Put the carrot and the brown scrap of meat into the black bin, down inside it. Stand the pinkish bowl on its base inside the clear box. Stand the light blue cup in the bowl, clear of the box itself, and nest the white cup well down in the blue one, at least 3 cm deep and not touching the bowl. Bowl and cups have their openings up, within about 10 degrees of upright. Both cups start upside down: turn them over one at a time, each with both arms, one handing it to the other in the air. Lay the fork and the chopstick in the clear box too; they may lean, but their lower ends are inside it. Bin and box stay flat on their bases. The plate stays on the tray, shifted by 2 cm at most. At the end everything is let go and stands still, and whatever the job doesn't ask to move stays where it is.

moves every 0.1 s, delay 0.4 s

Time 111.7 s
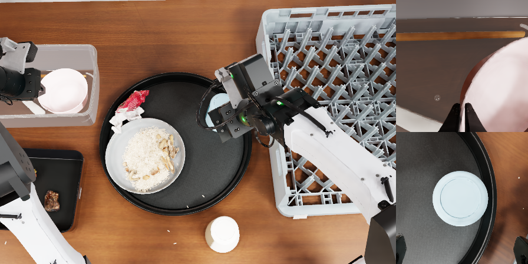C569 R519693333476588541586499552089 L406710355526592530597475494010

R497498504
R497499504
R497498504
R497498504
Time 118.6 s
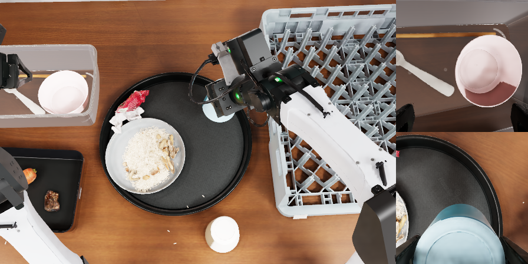C569 R513686341466585540587512548062 L401684350525591534597476493077

R500485486493503520500 L539479487504498483500
R499487485492502520500 L541486487503497481500
R499487485492502521500 L545489486503497480500
R500487486493502518500 L542488487503497482500
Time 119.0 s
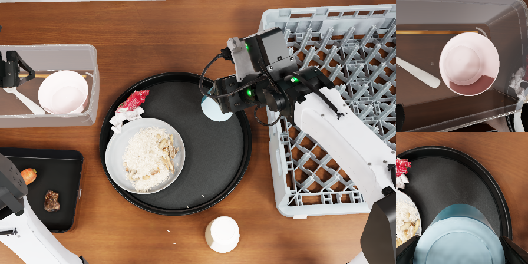C569 R514685341457581539587525543062 L405678346531589535595470493092

R500486484493502519500 L544483487504497482500
R500485483493502520500 L548482486504497480500
R501486483493502519500 L547483486503498481500
R501486483492502519500 L549483487504498480500
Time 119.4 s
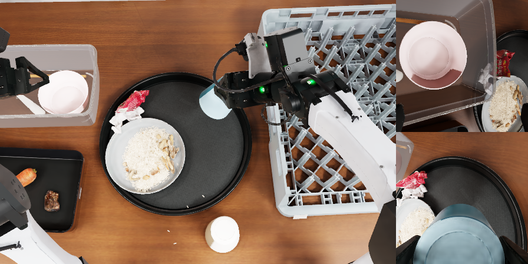C569 R515682342444574538582543537062 L415676341545582536588454496092

R500485482492502521500 L551483486504498479500
R501487482492501519500 L547484485503498480500
R501487481491501519500 L549484485502498479500
R501486482491501520500 L550484484502498478500
